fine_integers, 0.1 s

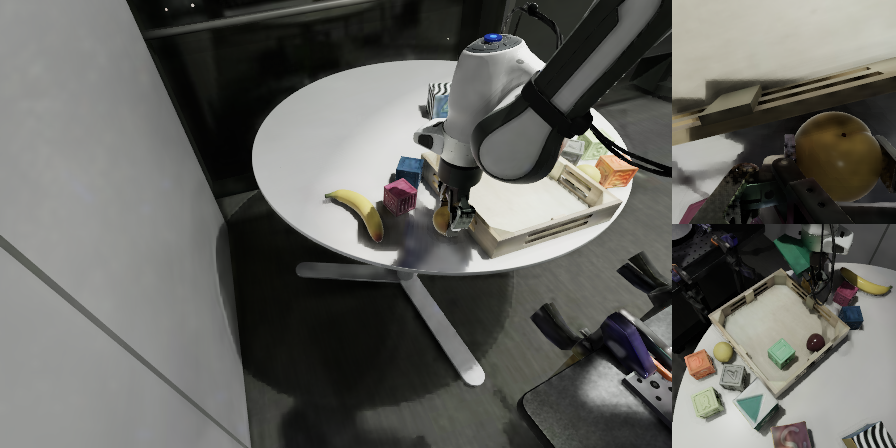R 509 151 30, 0 0 -100, -92 38 0, 57. Camera 147 533 547, 65 -25 -72, -42 -90 -7
50891,15150,2963,-17418,26135,18,5695

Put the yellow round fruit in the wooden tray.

50671,15114,5373,-17399,26142,44,1706
